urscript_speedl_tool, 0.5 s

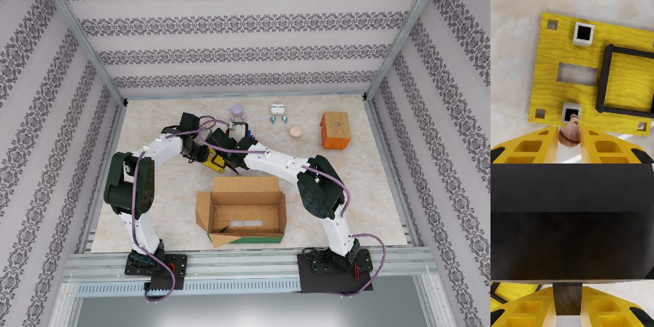R -39 829 536, 3 72 69, 100 -2 -3, 15. L -182 898 546, 19 93 31, 92 -6 -39, 15. Camera 956, -1 87 49, 100 1 0

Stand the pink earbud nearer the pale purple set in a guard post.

speedl(in_tool([0.000, 0.000, 0.000, 0.00, 0.00, 0.00]), a=5) # right
rq_move(255) # right
speedl(in_tool([-0.009, 0.000, 0.023, 0.00, 0.00, 0.00]), a=5) # left
rq_move(221) # left
